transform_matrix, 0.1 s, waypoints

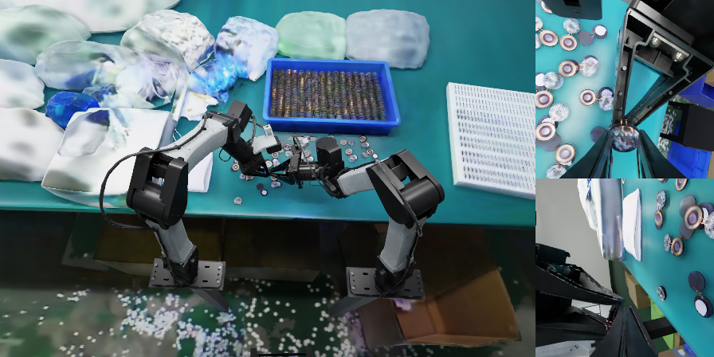R 292 49 98, 8 97 -24, -4 -24 -97, 0. L 289 72 110, -6 -57 -82, -90 -33 29, 23. Camera -176 34 906, 48 3 -88, 5 -100 -1
right matrix: 0.996 -0.041 0.078 0.292 -0.086 -0.239 0.967 0.049 -0.021 -0.970 -0.242 0.098; gripper: 0.000
left matrix: 0.434 -0.899 -0.063 0.289 -0.758 -0.326 -0.565 0.072 0.487 0.293 -0.823 0.110; gripper: 0.023

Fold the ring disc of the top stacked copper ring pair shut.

right matrix: 0.996 -0.044 0.074 0.292 -0.082 -0.237 0.968 0.049 -0.025 -0.971 -0.240 0.101
left matrix: 0.434 -0.899 -0.056 0.289 -0.757 -0.330 -0.563 0.071 0.488 0.287 -0.824 0.110; gripper: 0.012
